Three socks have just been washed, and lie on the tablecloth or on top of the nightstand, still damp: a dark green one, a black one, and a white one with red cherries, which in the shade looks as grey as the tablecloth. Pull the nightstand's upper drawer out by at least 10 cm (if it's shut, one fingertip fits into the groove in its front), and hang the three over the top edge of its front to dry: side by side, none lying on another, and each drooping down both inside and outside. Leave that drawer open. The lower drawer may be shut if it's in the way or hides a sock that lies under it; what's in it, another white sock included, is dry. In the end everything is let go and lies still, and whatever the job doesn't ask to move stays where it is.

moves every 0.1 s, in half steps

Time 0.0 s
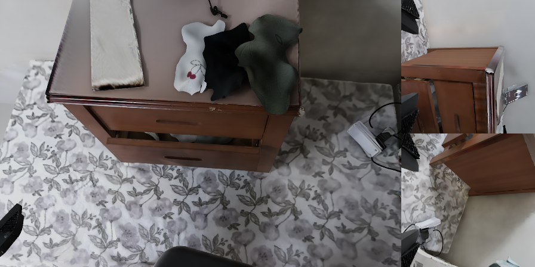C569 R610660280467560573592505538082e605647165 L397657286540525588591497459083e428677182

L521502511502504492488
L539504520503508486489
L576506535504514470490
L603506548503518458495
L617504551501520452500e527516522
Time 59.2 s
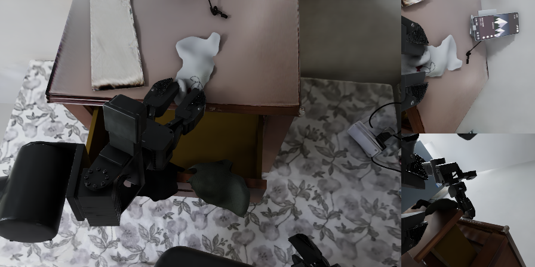C569 R536673257435445553508564576035e594653161 L489632325540536584590500457024e380613253

L504510494498500502484
L500510496498500502486
L500510498496500500488
L500510498496500500493
L500508498498500502493
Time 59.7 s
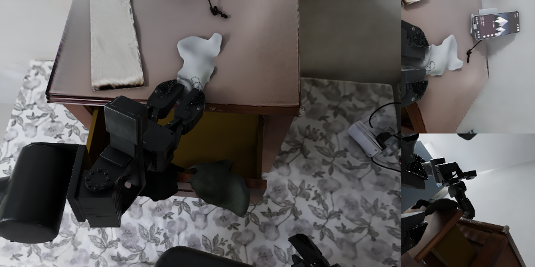C569 R536673257435445553508564576035e594653161 L490633325540536584590500457016e380613253

L500508498498500502493
L500508498
L500508498
L500508498
L500508498
L500508498
L500508498
L500488496
L500470494500502500490
L500448492506506498490
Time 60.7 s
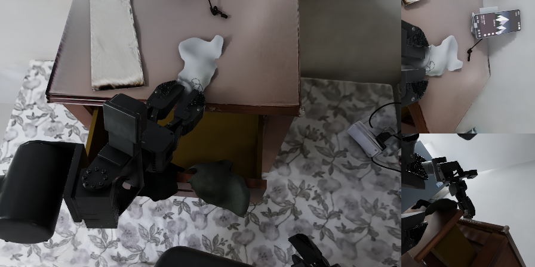C569 R536673257435445553508564576035e594653161 L490630324542538583589500455016e380612252

L498430494512506495490
L496426492514506495490
L497434488514508495490
L498458494510504495491
L496480500506500498495
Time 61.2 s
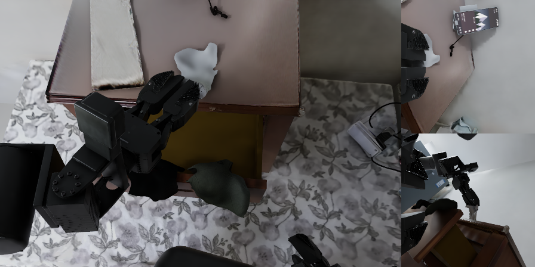C569 R536673257435445553508564576035e594653161 L490619321547530583587500450009e377608247

L498488502502500500495
L498490504502500500495
L500488504
L500488504
L500492502
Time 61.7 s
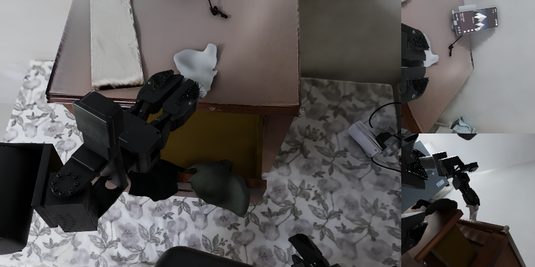C569 R536673257435445553508564576035e594653161 L490618321548530583587500450009e377608247

L500494502
hold
hold
hold
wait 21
L498480492506506496492
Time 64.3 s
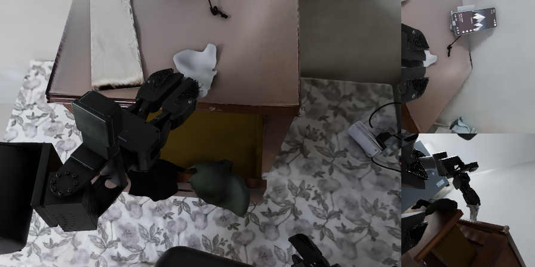C569 R536673257435445553508564576035e594653161 L490617321549528582586500449009e377608245

L497460484510514493492
L483442477513518489492
L476432471517522487492
L462440472517518487492
L454452473515516489492
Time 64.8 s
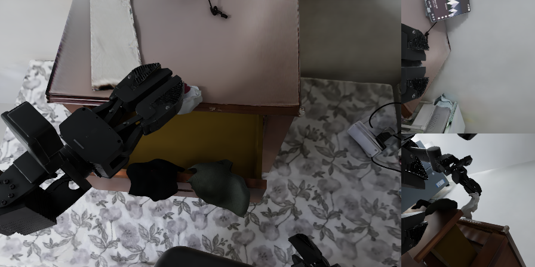C569 R536673257435445553508564576035e594653161 L486602314567512574574499433009e372608223

L438474474513512489492
L426488476513508489492
L417512479509500489492
L413524479507496490492
L415534481505492490492
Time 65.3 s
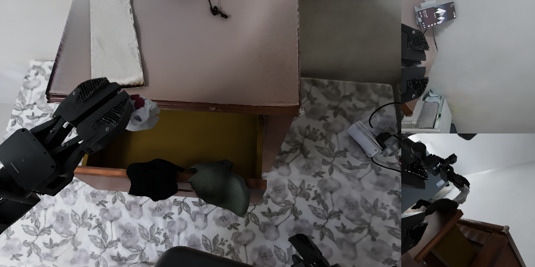C569 R536673257435445553508564576035e594653161 L467600307571497570571501429009e375610190

L417536485505490490492
L423538485505490490492
L423538487505488490492e540528431
L433534488505488490492e535528446
L443522491506490492492
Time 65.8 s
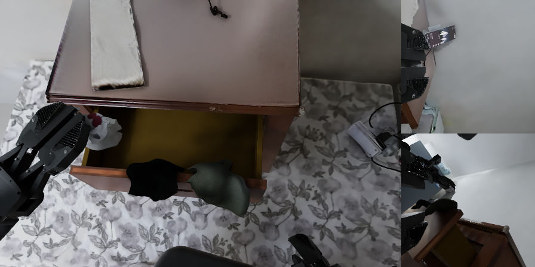C569 R536673257435445553508564576035e594653161 L450608303565486575576501435009e384615173

L470514496502494496492
L488506501
hold
hold
hold
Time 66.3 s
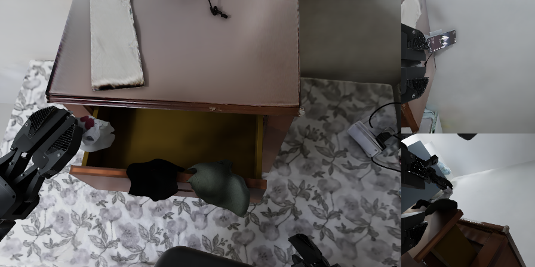C569 R536673257435445553508564576035e594653161 L447609303563485576577500436009e385615171

hold
hold
hold
hold
hold
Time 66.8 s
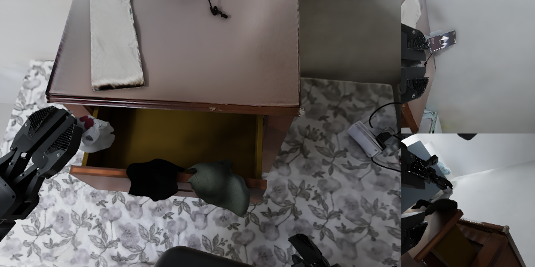C569 R536673257435445553508564576035e594653161 L447609303563485576577500437009e385615170

hold
hold
hold
hold
hold
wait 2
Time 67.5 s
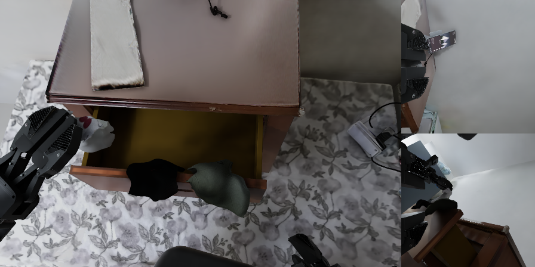C569 R536673257435445553508564576035e594653161 L447609303563485576577500437009e385615170

hold
hold
hold
hold
hold
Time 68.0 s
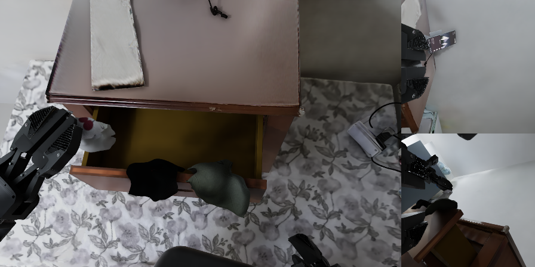C569 R536673257435445553508564576035e594653161 L447609303563485576577500437009e385615170

hold
hold
hold
hold
hold
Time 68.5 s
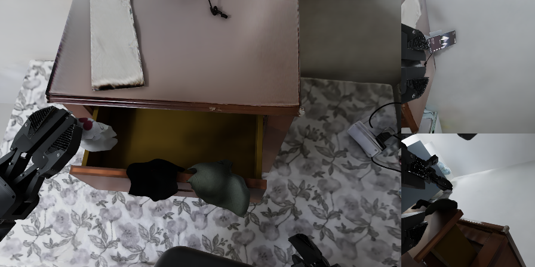C569 R536673257435445553508564576035e594653161 L447609303563485576577500437009e385616171

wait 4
L498520498500506500492
L494542498500512500492
L488566503498516498492
L488578501498518498492
L490584499496516498492
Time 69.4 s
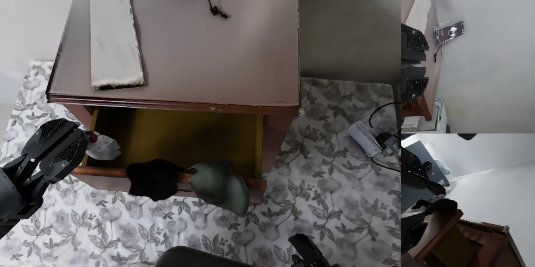C569 R536673257435445553508564576035e594653161 L445623302572485568569500427009e383618175

L492584494498512500492
L494568474500504498492
L495554456e524522466
L493536446502494496492e539516446
L491520444504490494492
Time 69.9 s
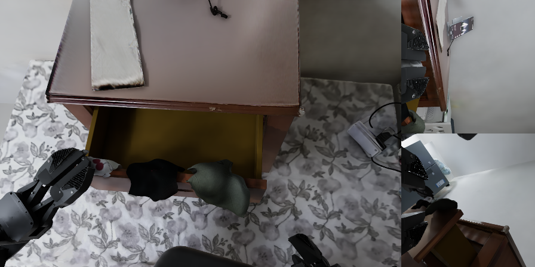C569 R536673257435445553508564576035e594653161 L443636292572482567568500427009e386623171

L495520446504490494492
L495528450504488494492
L495534456506486494492
L494538464506486492492
L494542474506486492492
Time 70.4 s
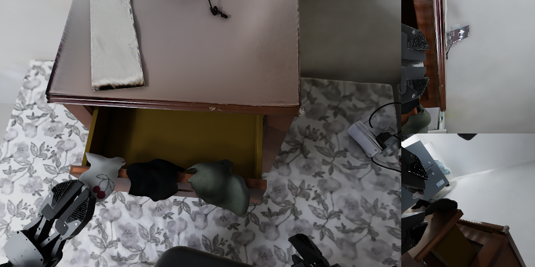C569 R536673257435445553508564576035e594653161 L442643281563474573576500435009e397627160

L497546482506486494492e553556475
L497546490506486494492e553564483
L498542498507488492492
L500538502508490494492
L500536506506492496492
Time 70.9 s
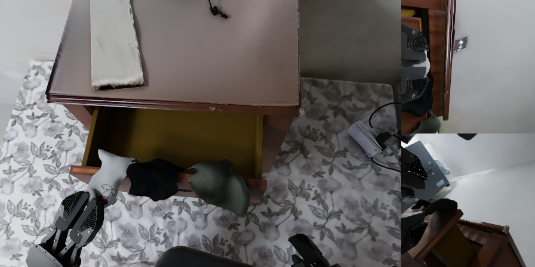C569 R536673257435445553508564576035e594653161 L442652279554467578582500443009e407640157

L500522504504496498492
L500508502
hold
hold
hold
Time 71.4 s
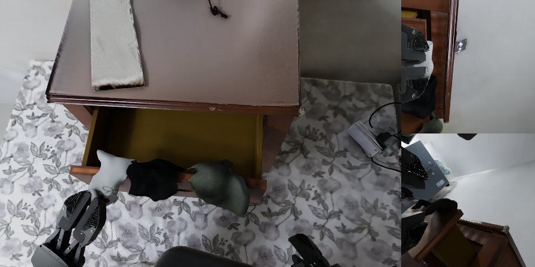C569 R536673257435445553508564576035e594653161 L442655280552465578583500444009e409644158

hold
hold
hold
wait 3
L498484504496498502492
L497466510492496504492
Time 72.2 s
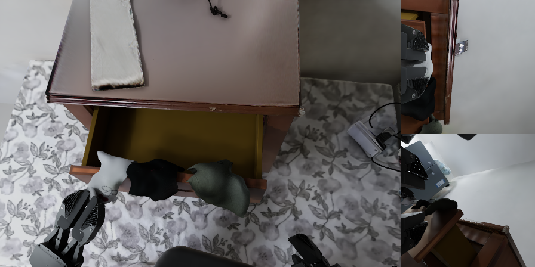C569 R536673257435445553508564576035e594653161 L441653281551467579584499446009e409641157

L497452514490496507492
L495450516489496509492
L493452522489494509492
L492456531488492507492
L490460533488490507492
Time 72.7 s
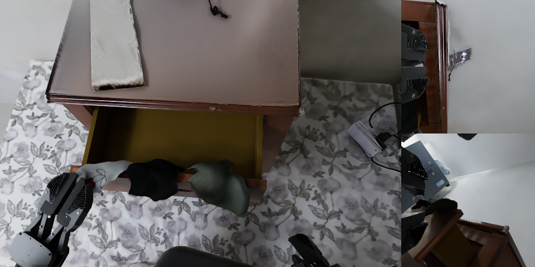C569 R536673257435445553508564576035e594653161 L439641287547479586588499452009e405629154

L486464533490488507492
L488490507496490502492e519494487
L491514479504492500492
L492530468506492496492
L498534468508496494492
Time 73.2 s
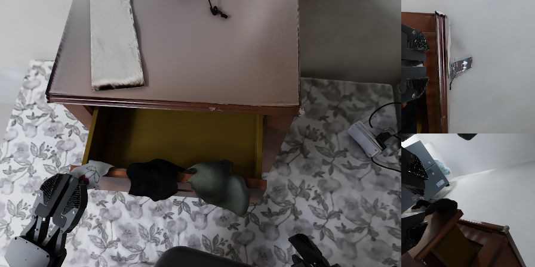C569 R536673257435445553508564576035e594653161 L436642286541479589591500458009e411629151

L501538476510498493492
L501540482510496493492
L505540490510498495492
L506540494510498495492
L506536500510498493492
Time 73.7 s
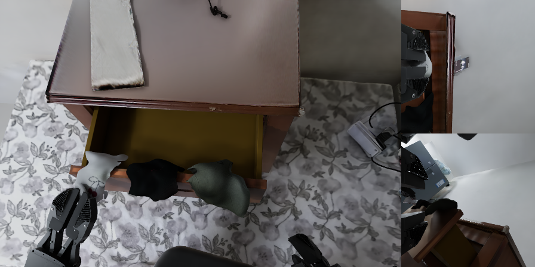C569 R536673257435445553508564576035e594653161 L437652282538469587592500460009e417640152

L506534504510500493492e501546522
L504520504e493524516
L504508502
hold
hold
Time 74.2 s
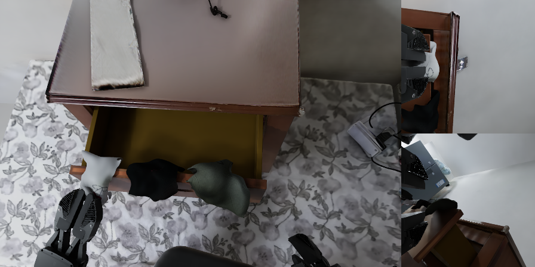C569 R536673257435445553508564576035e594653161 L438656282538466586591499460008e417645155

hold
hold
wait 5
L500472502494502502493
L500444504488504505493
L503432514485506509493
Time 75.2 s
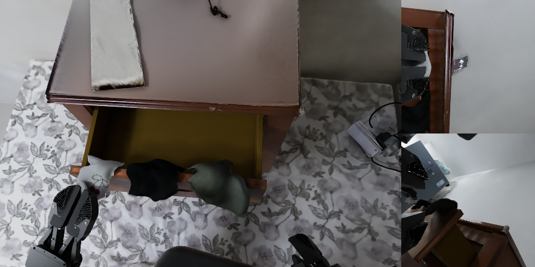C569 R536673257435445553508564576035e594653161 L438649283540471587591499458008e413638153

L506438526483506509493
L510448537485506509493
L511458547487506509493
L509474550490506507493e458492529
L509484546492506504493e460506533
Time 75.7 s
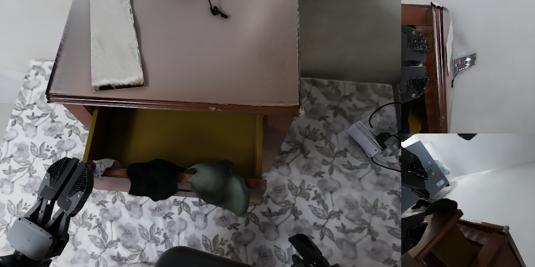C569 R536673257435445553508564576035e594653161 L440640294545485588589499454008e402627156

L504492532
L505494516
L499498490502500500493
L494498470504500498493
L489508457506496496493
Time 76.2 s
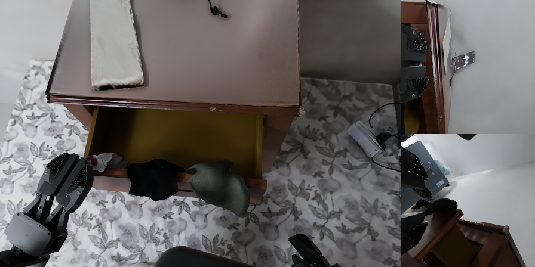C569 R536673257435445553508564576035e594653161 L440638293546483587588500453008e401628157

L489516451506494496493
L491530452508494494493
L493540456510494493493
L494548470510496493493
L495550480512498493493
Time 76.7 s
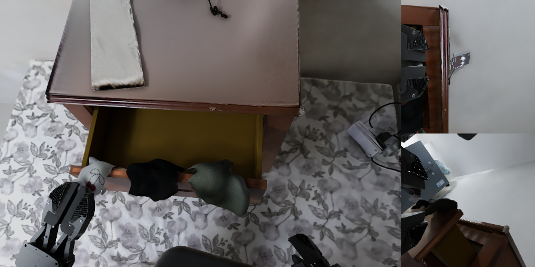C569 R536673257435445553508564576035e594653161 L439646283543473587590500456008e412633152

L496550494513498491493
L498550506513498491493
L500528506508500496493
L500508504
hold
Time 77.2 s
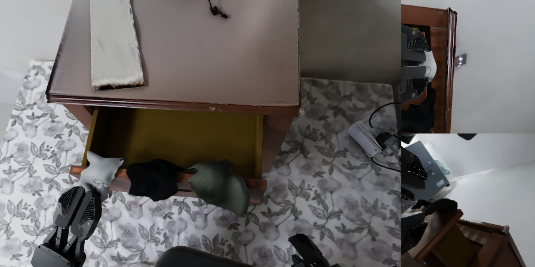C569 R536673257435445553508564576035e594653161 L438654283541466585590500456008e415645155

hold
hold
hold
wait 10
L500498498500500500532
L500498498500500500532
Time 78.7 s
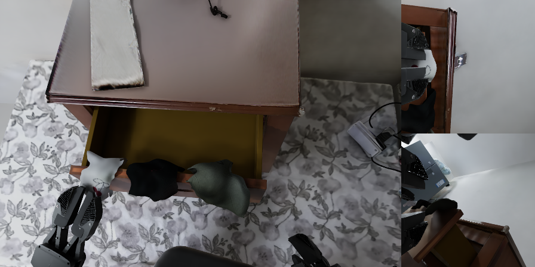C569 R536673257435445553508564576035e594653161 L438654283541466585590500456020e415645155

L498496498500500500526
L498494498500500500510
L497494490
L495494484
L486494471
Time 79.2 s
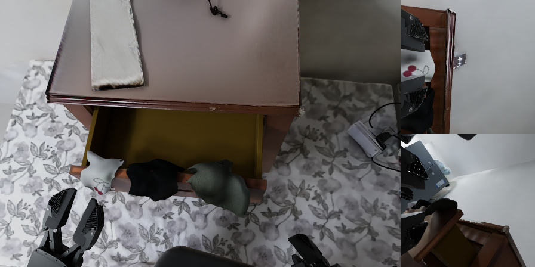C569 R536673257435445553508564576035e594653161 L438653281541466585590500456037e415643154

L481494459
L475500447
L470502442
L473504448
L477504457
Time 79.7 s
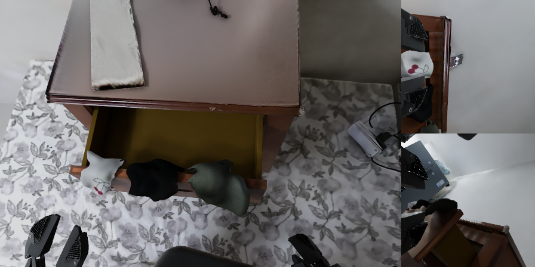C569 R536673257435445553508564576035e594653161 L431652268541465584590500456037e415633150

L487502477e490478497
L496502492e490488501
hold
hold
hold
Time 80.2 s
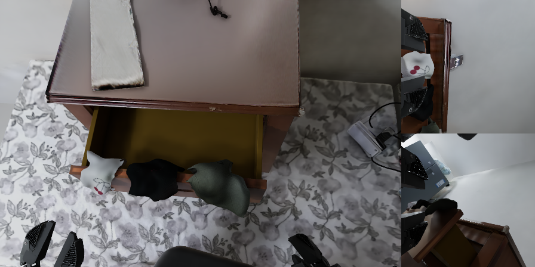C569 R536673257435445553508564576035e594653161 L430652266541466585590500457037e415631150

hold
hold
hold
hold
hold
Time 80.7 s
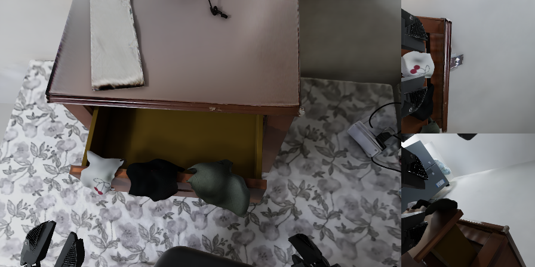C569 R536673257435445553508564576035e594653161 L430652266541466585590500456037e414631150

hold
hold
hold
hold
hold
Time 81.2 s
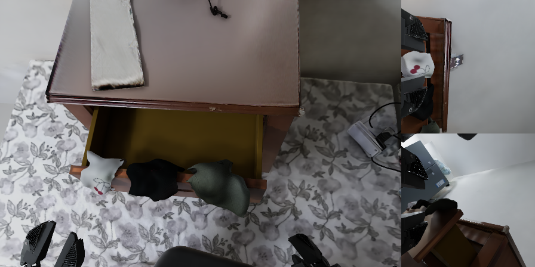C569 R536673257435445553508564576035e594653161 L430652266541466585590500456037e414631150

done
